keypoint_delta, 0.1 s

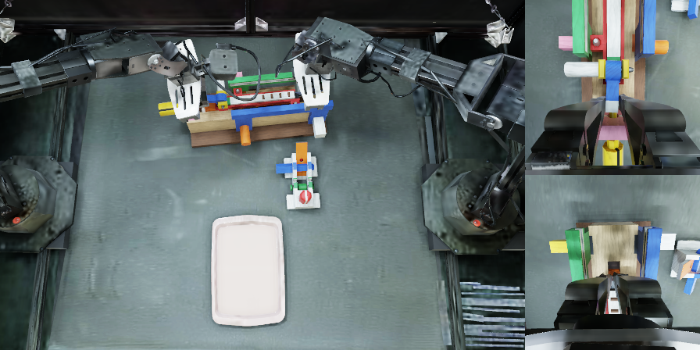R 95 887 409, -1 100 0, 9 0 -100, 0. L -109 874 385, 33 94 4, 12 0 -99, 12. Camera 993, 1 97 25, 100 -1 0

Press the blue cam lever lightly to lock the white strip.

R499501499500499501500499501 L513494500475507510478507487
